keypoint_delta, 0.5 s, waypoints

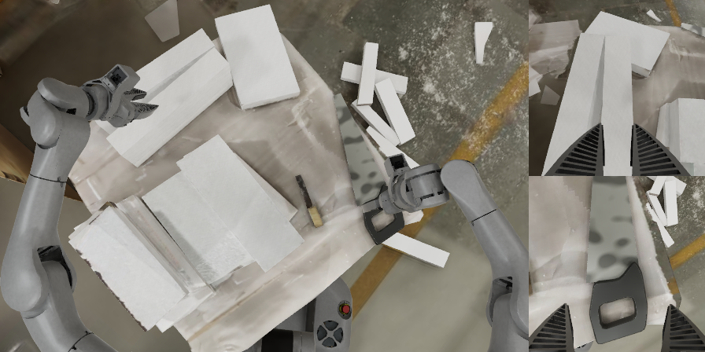R 333 1339 147, 0 100 0, 97 0 26, 119. L -285 1179 378, 32 90 30, 67 1 -74, 36. Camera 1442, 0 99 16, 100 0 0

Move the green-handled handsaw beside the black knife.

R500553501504500501495500499 L518552517529500471473500530
